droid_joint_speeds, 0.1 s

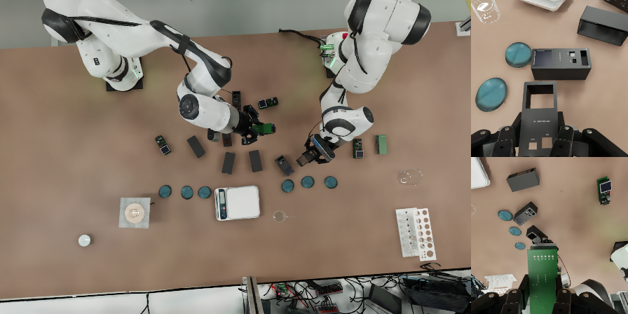R joints 107 4 -54 -114 38 144 125, 366 68 382, 6 61 -79, -100 10 0, 35. L joints -54 16 27 -145 -113 156 138, 446 303 60, 31 -48 -82, -84 -54 -1, 41. Camera 584 -39 1525, -11 1 -99, 7 100 0

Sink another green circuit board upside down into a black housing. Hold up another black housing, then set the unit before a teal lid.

[0.00, 0.00, 0.00, 0.00, 0.00, 0.00, 0.00, 1.00, 0.14, -0.10, 0.02, -0.04, 0.69, -0.32, -0.96, 0.99]
